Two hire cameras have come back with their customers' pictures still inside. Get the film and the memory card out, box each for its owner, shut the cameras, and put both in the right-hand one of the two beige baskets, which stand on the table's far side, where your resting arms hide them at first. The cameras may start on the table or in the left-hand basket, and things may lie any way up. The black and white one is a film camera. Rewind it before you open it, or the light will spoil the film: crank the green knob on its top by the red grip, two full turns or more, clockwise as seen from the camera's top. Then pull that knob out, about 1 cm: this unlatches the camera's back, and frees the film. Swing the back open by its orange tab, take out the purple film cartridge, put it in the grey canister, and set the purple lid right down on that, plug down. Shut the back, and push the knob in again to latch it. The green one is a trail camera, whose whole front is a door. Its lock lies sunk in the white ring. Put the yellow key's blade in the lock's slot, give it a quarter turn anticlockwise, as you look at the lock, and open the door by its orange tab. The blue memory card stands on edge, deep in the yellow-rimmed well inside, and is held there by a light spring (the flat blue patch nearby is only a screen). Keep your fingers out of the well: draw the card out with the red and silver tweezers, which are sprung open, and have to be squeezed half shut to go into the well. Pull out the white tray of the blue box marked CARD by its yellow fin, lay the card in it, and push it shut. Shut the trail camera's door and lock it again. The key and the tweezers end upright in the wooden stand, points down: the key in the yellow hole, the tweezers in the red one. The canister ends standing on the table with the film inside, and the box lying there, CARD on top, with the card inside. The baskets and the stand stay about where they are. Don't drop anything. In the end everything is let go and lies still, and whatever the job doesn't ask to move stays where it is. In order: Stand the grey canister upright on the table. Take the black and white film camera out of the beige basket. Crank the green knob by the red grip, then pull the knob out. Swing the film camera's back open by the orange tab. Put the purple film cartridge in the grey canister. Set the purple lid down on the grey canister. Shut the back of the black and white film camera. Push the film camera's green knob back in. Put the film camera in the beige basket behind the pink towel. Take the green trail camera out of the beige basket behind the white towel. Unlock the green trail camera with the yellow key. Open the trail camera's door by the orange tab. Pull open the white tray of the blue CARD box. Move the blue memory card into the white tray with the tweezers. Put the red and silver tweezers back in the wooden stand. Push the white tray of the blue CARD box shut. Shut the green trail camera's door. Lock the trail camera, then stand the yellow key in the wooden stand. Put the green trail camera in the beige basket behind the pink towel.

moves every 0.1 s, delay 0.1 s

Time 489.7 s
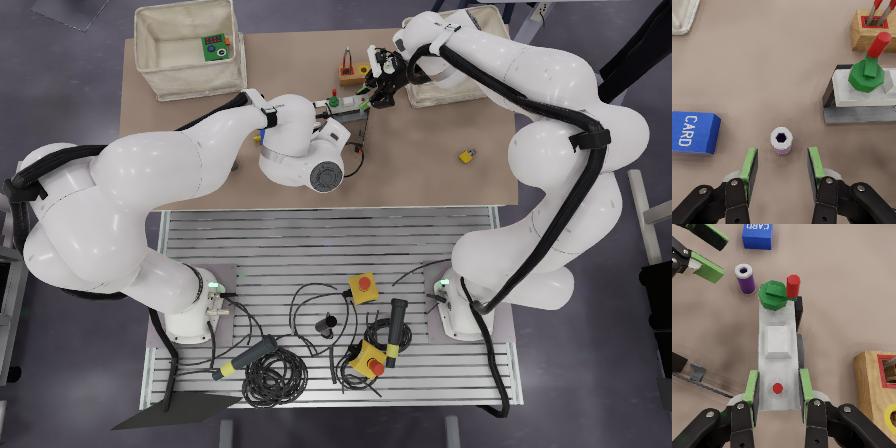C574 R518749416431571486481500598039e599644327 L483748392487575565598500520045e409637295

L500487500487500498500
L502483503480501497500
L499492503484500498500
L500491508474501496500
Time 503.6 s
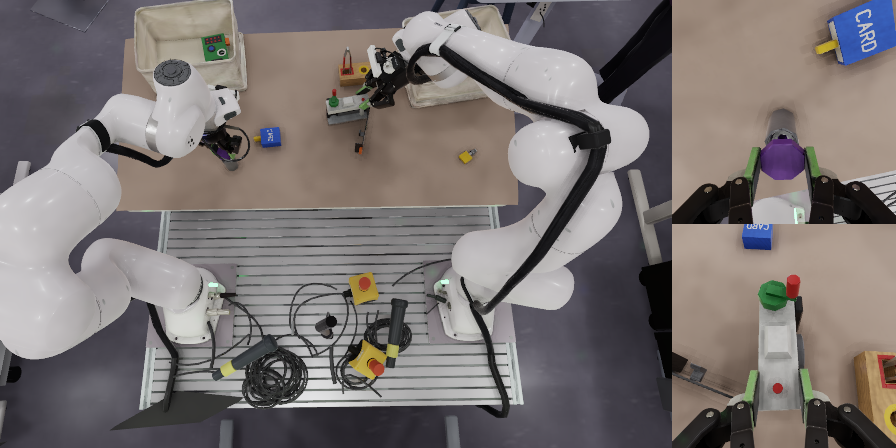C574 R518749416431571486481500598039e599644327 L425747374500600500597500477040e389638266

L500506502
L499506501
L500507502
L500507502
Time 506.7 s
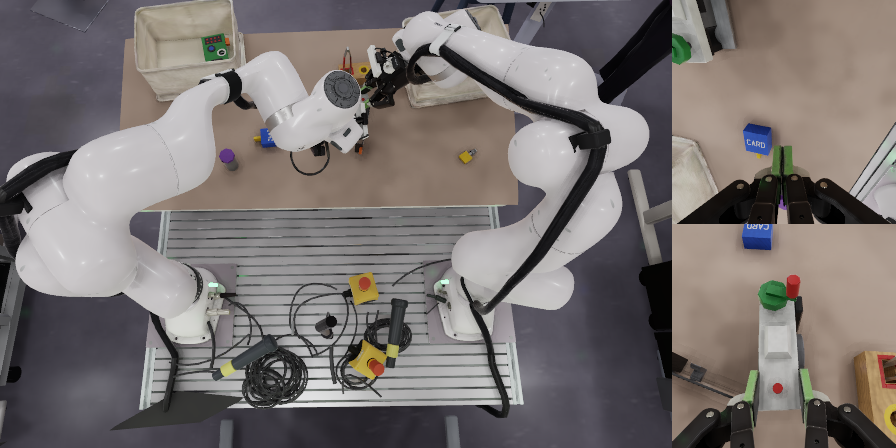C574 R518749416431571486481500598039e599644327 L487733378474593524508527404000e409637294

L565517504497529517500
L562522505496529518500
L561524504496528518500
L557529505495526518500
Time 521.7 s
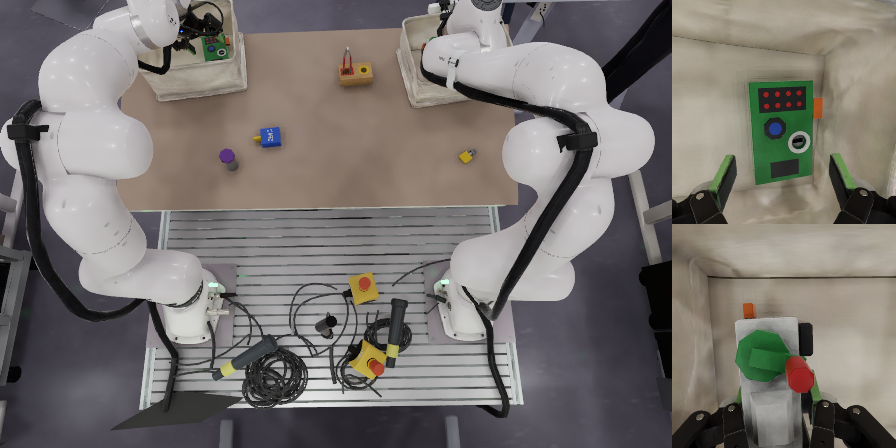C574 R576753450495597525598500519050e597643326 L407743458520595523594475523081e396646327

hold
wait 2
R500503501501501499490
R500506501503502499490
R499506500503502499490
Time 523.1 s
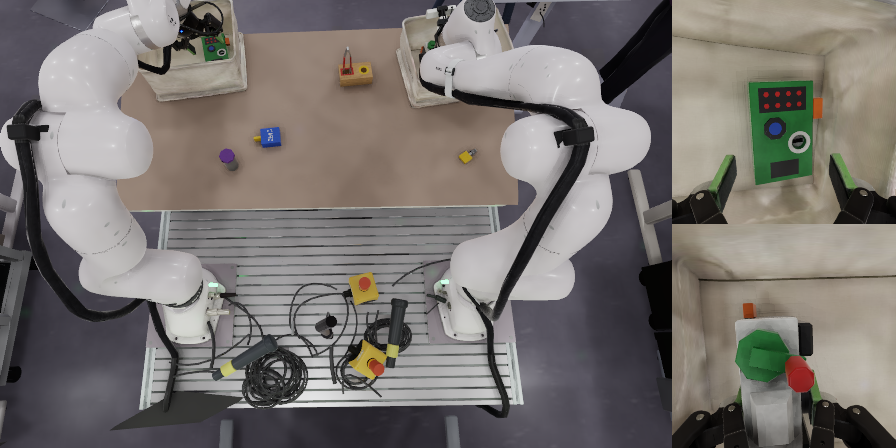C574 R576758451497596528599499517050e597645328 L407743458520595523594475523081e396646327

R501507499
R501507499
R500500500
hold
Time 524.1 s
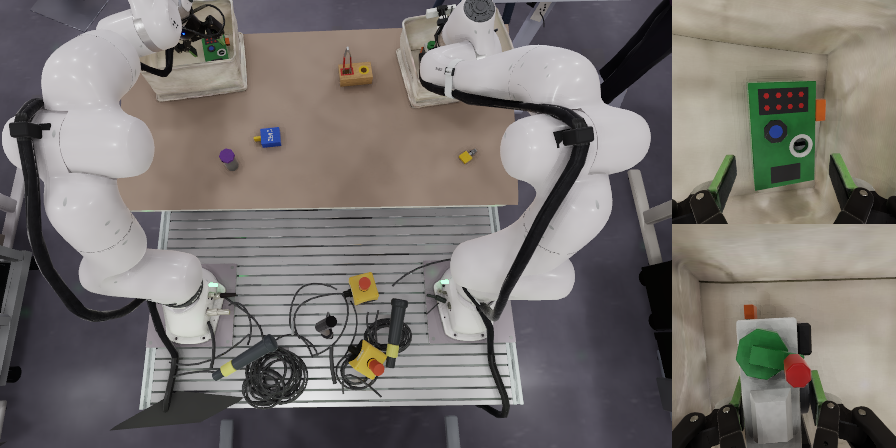C574 R576758451497596529599498517058e597644327 L408746459520595523594475523081e397647329

R500488496 L505518505
R500472494 L505518506
R500456494 L504517506
R500455494 L503516506
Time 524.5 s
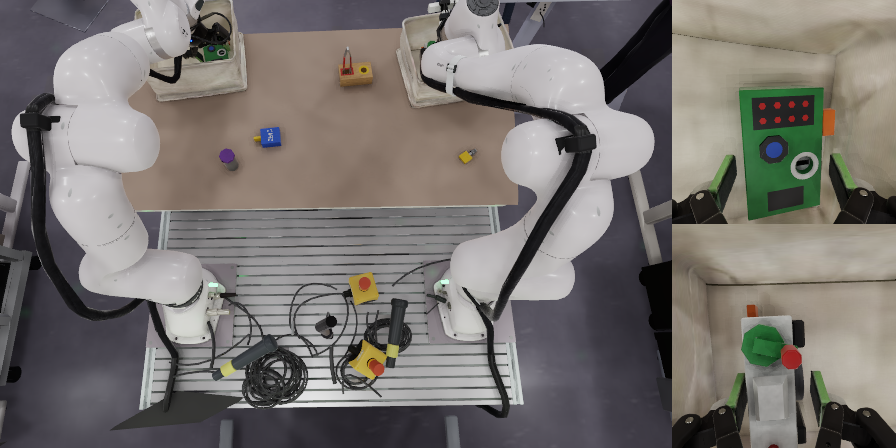C574 R576750450497596529599498516061e596643324 L410754460520595523594475524081e398650332

R500456498 L500509503499500503500
R500455499 L497505501499500507500
R500458490501507497488 L495502501498499509500
R502466480503515494488 L494503500498499509500
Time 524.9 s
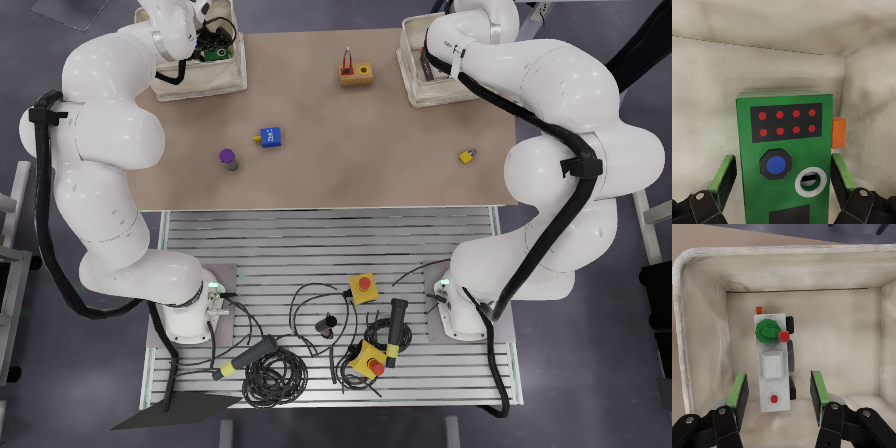C574 R576731450498596529599498514059e595639314 L409758461514596522595480524081e399651335

R504480465507523489491 L492503500497500509500
R503493474506516492500 L494503500498500506500
R504497470507518491500 L493503500498499506500
R504498485505513495500 L494502501499500504500
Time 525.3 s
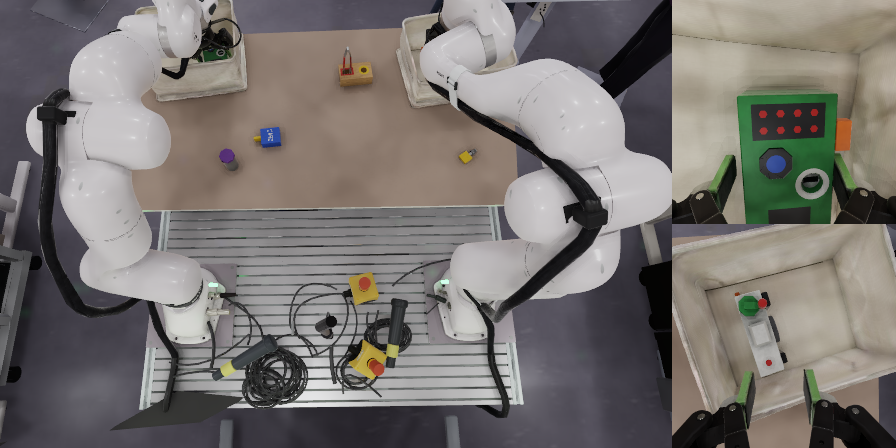C574 R578722439516592535598487488049e592636300 L408758460505598519597490524081e401652335

R505498469509517491500 L494502500499500507500
R502501476507513495500 L496501501499500504500
R506503463511518491500 L495502500499499506500
R506507454516523491500 L495502501499499504500
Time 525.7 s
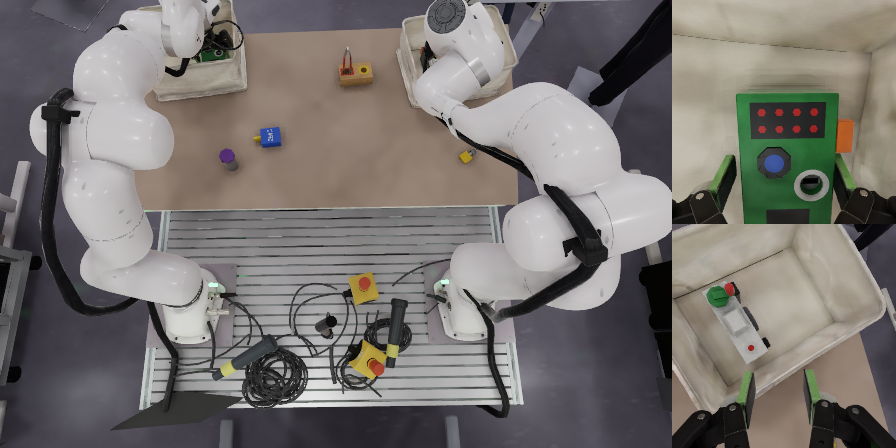C574 R580722428533586540592482464049e590635290 L406758460498598518597497524081e402652335

R509513439520525487500 L497501501
R506524437520521490500 L499500501499500501460
R508527444519518492500 L498500501500500500460
R508534450516514493500 L499501501500500500460
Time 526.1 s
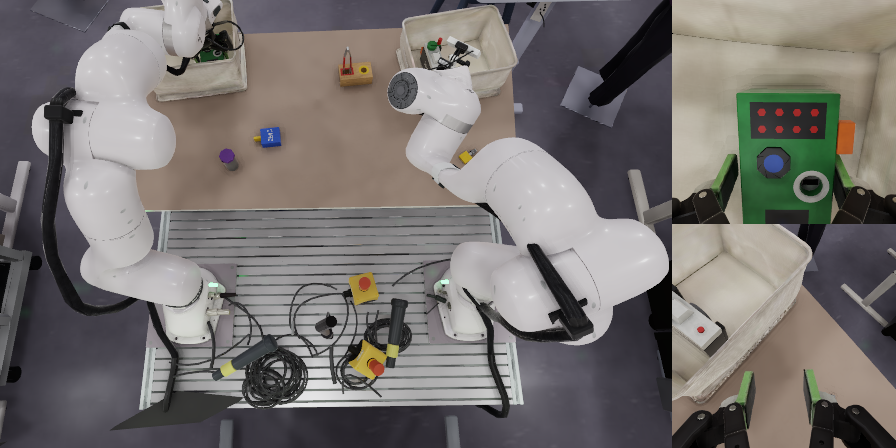C574 R583728406556569546572486432049e584637272 L405758460496598517597500525075e403652336

R506536450515511493500 L499502501500500500460
R506540453512508495500 L499502501500500500460
R506542455510507496500 L499502501500500500460
R505546458507505498500 L499486501
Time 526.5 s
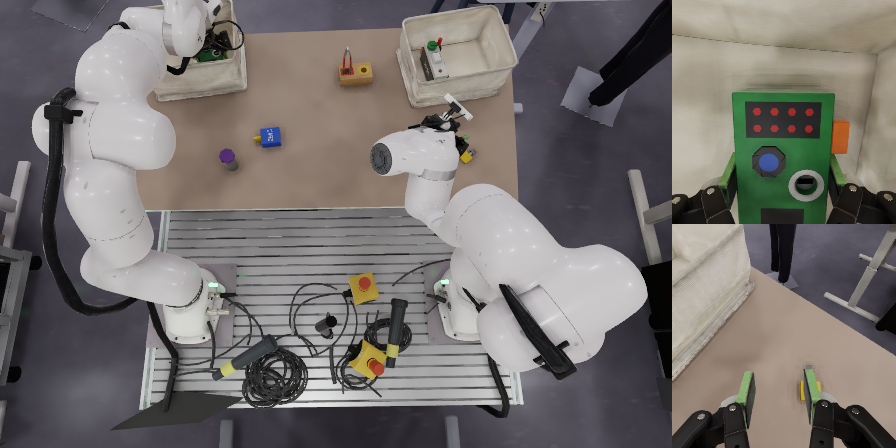C574 R586744386568555549560496420049e578641262 L405758460496598517597500525071e403652335

R504548460505503498500 L499470501
R502530478 L499454501
R501510494 L499448500
R500497505 L498450500
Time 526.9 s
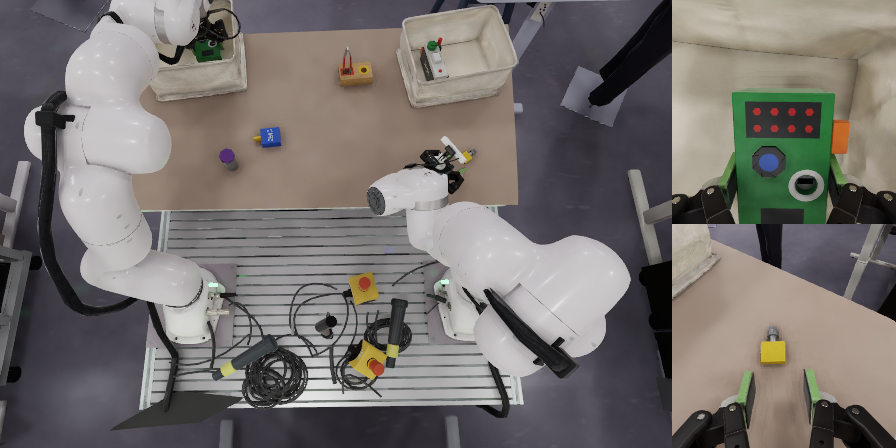C574 R588758373571551549557500418049e576642263 L405746460496598517597499525071e402650332

R502500501 L499450501
R502501499 L502449499
Re504497505 L504450497499499501490
Re504497505 L524466483499494501490
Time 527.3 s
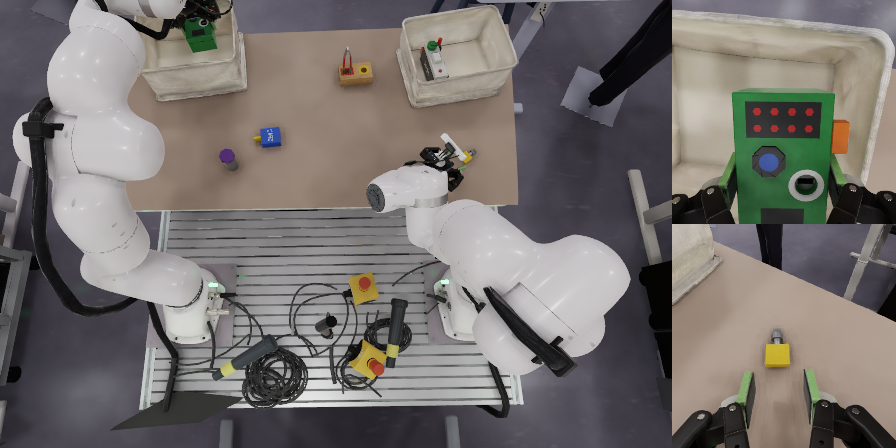C574 R587758374571551549557500418049e576641264 L406726459496598517597499524071e401646327

L542480470499490501490
L555491461500490501490
L551492462501491501490
L545494464501491501490
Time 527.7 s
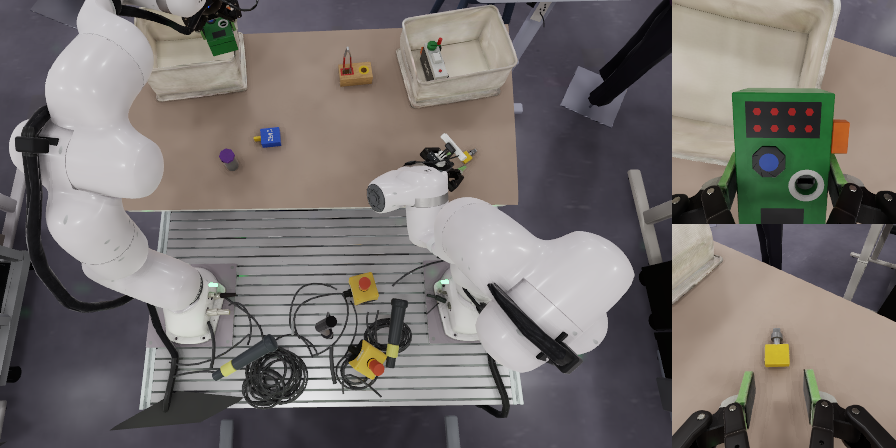C574 R588758373571551549557500418049e577641265 L425718448494599515593500536071e404643320

L548498463500491501490
L550502463500492501490
L549503465500492501490
L548507465501493501490
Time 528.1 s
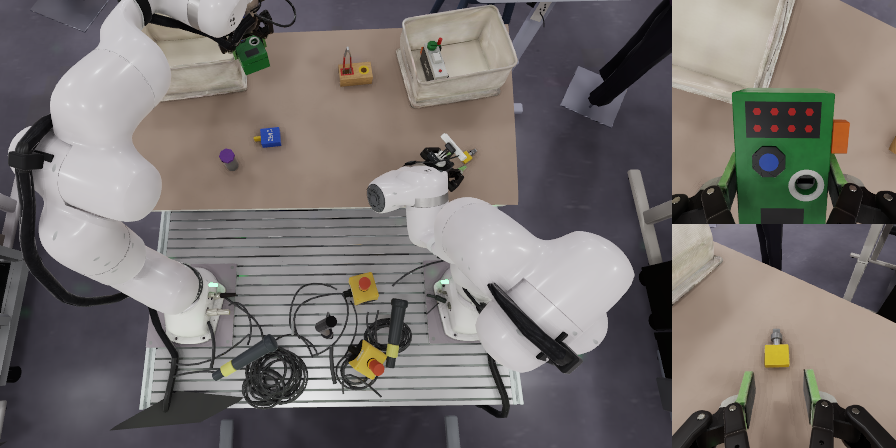C574 R588758373571551549557500418049e577641265 L446719433492599514588500547071e406640312

Re504497505 L548509465501493501490
Re505497506 L548512465501493500490
L547513466501494500490
L547516467501495501490
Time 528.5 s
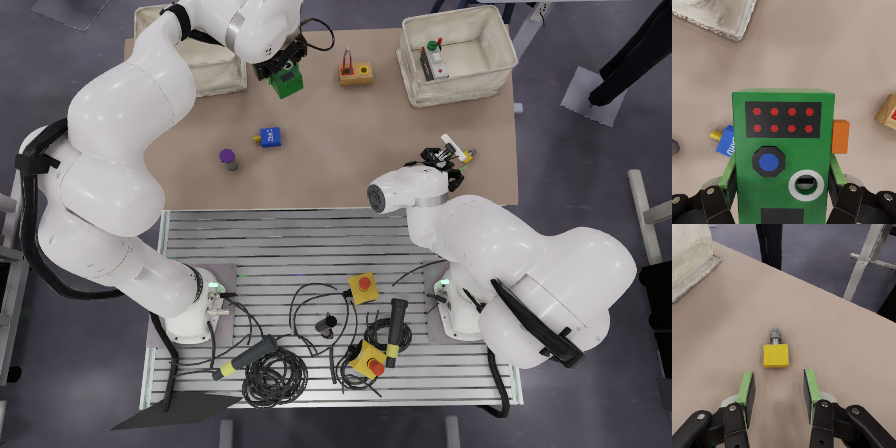C574 R588758373571551549557500418049e578640266 L468724418491599513583501555071e410640309

L548519468501495501490
L548522470501495500490
L547523470501495500490
L545525470501496501490
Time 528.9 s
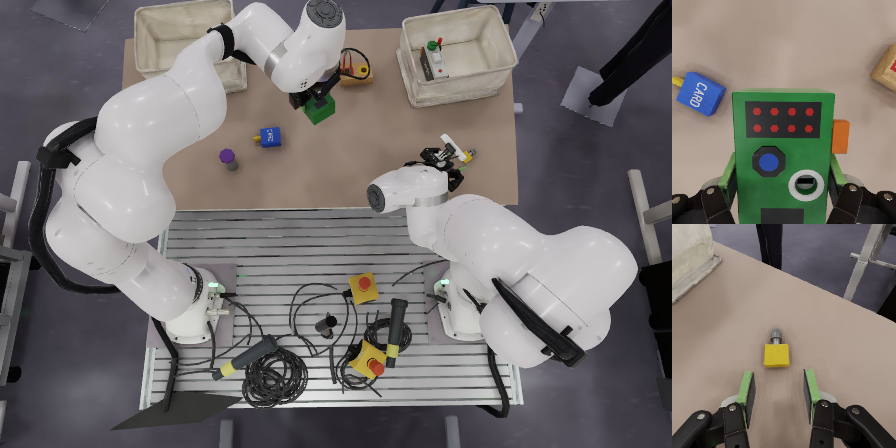C574 R588758373571551549557500418049e578640266 L488734404490599512579501561071e416642310

L545526471501496501490
L545528473501497500490
L544530473501498500490
Re504498504 L543532473
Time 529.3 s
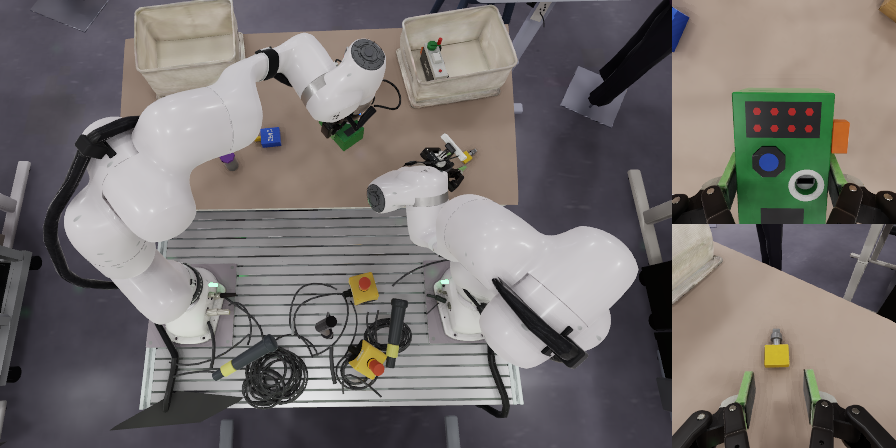C574 R588758373571551549557500418049e578640266 L508746391489599512577501564071e424646313

Re504498505 L544534474501498500490
L526518488
L508503500
L496491507
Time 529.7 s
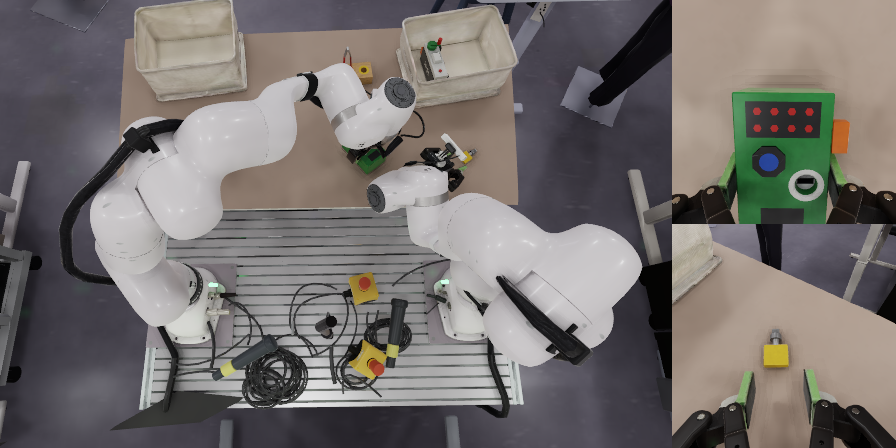C574 R588758373571551549557500418049e579640267 L522758382489599512576501566071e433651316

L497494503
hold
L501499501
L501497502
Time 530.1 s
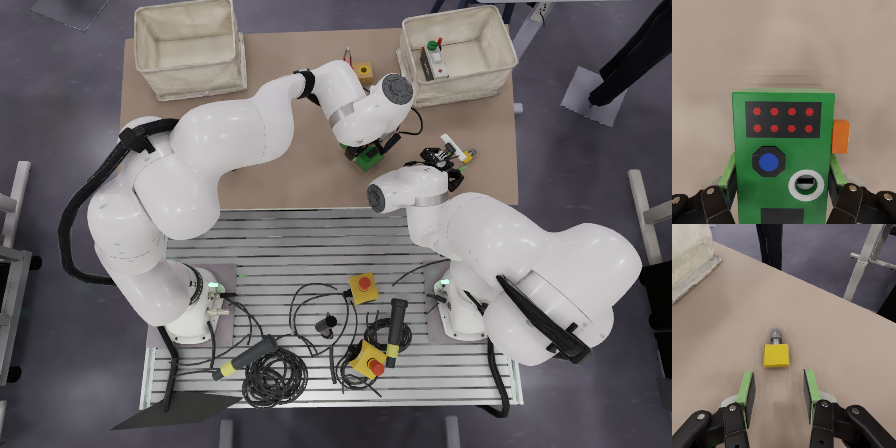C574 R588758373571551549557500418049e579639267 L521757382489599512576501566071e433651315

L501497502
L501498502
L500498501
L500498501
R506505505501500499500 L501504502502499502490
R512510510 L501510502504497504490
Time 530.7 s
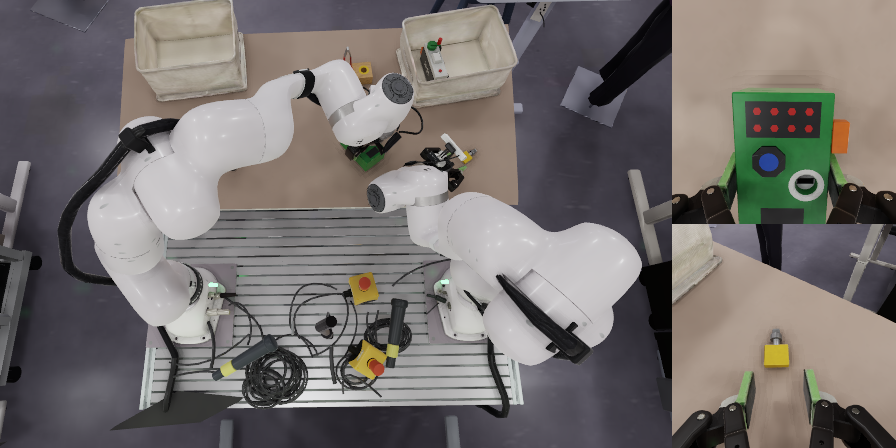C574 R588758374571550549557500418049e579639269 L521757383488599512575501566071e433651316

R517515513501501499500 L502513501503498503490
R516513513 L503510501
R513510510 L500502503
R512508508 L499501502
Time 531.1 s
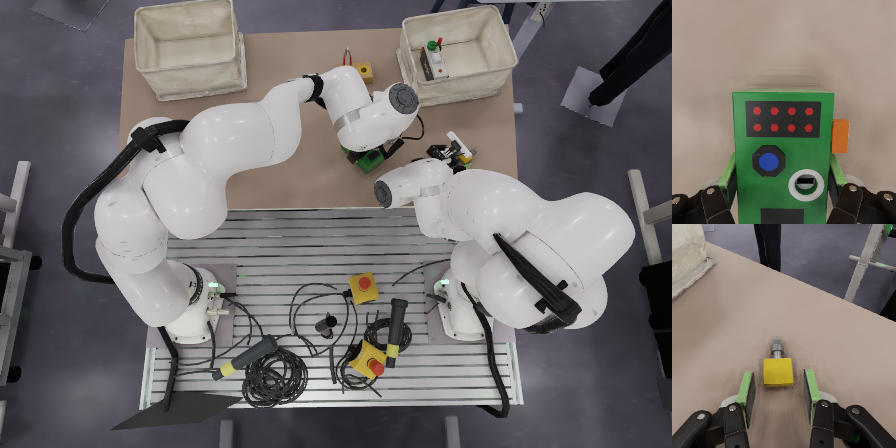C574 R594763378572549549556500417049e577637280 L521761383485598515574501567071e435653316

R505504505 L499501501500500500514
R502501502 L499500501500500500510
R498499499500499500460 L499501501500500500510
R499500498500499500460 L500501501500500500506
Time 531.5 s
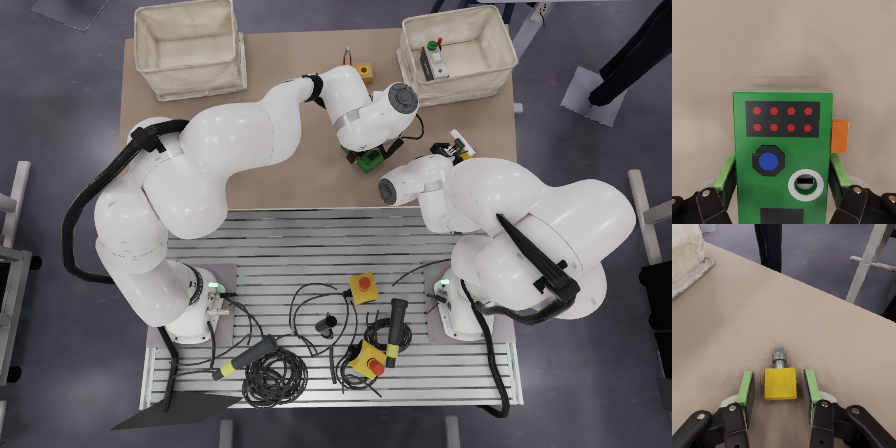C574 R597765381572549549556501417047e578637284 L521761383485598515574501567079e435652316

R500500498500500500460 L501486499
R500500499500500500465 L501470498
R500500499500500500471 L482467497
R500500499500500500471 L462477498500499501500
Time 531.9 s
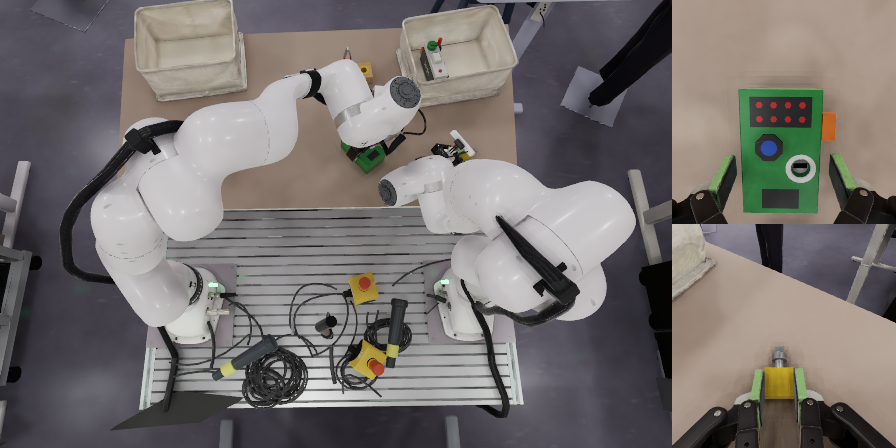C574 R596764380572549550557501418030e578637282 L521753383486598515574501567081e432650314

R499484499497499500471 L443491501499498499500
R499468499495499499490e492510442 L438491501500497498500
R489448500482495499490 L434490500500494498500
R482446497468491498490 L435491499499492497500
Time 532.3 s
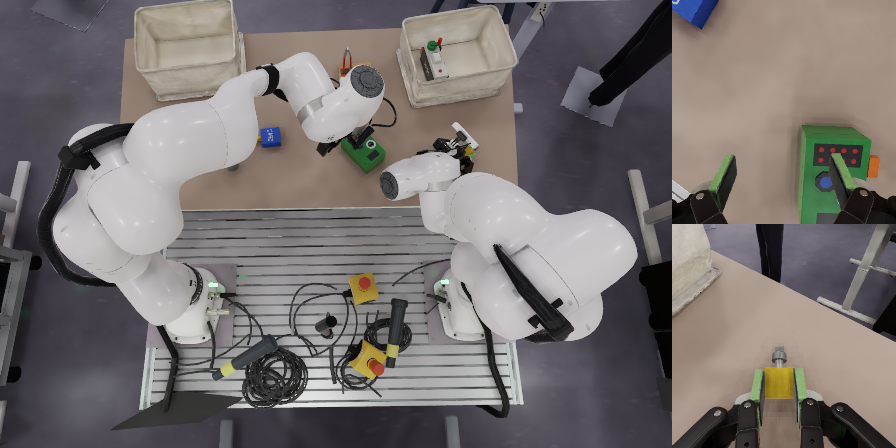C574 R596756381572550548558495419030e578639273 L498747382485598514571500571081e418641306

R469446501458488501490e537498479 L437492500498487495500
R458439504454485501490e533494499 L436492501498482494500
R442442503452482503490e526490518 L436491499499483495500
R433447502450481504490e517487539 L437491499499485496500
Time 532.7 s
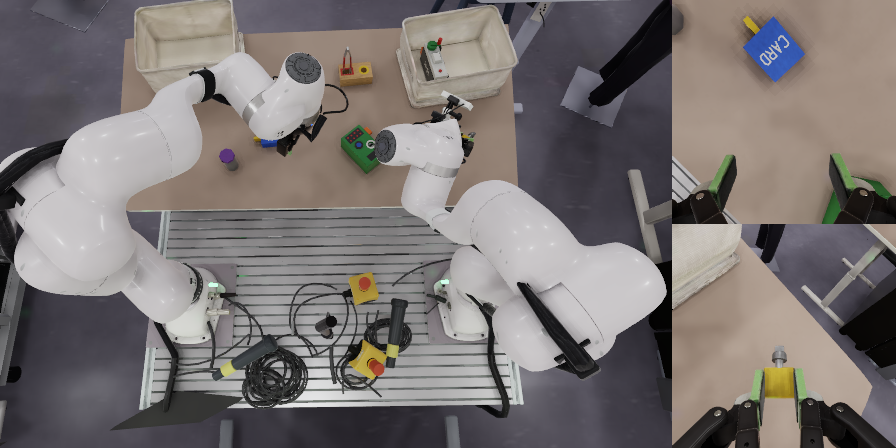C574 R587739382569564534567463436030e584639265 L472743382489599510554498584081e402636294

R426457505451480506490e508486559 L444492499499489496500
R425466507454481508490e500489572 L451493500498491497500
R431481508461482509490 L460495500499494498500
R440492507467483509490 L464495500499495499500
